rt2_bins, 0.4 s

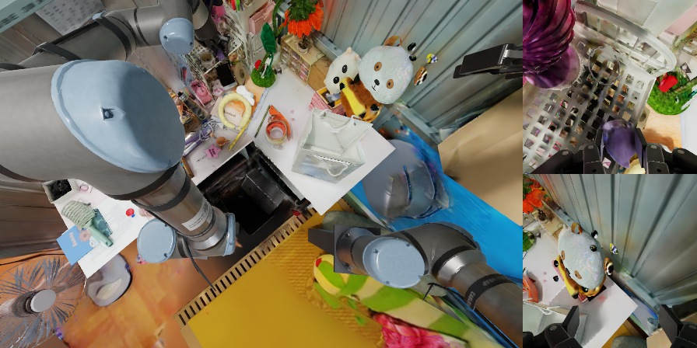R 371 -366 403, 48 1 -88, 0 -100 0, 87. L 669 230 137, 23 -15 -96, -29 -95 8, 38. Camera 75 -2 735, 23 7 -97, 8 -100 -6

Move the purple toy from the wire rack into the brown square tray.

0 128 128 128 128 128 128 1 138 137 134 128 128 128 254
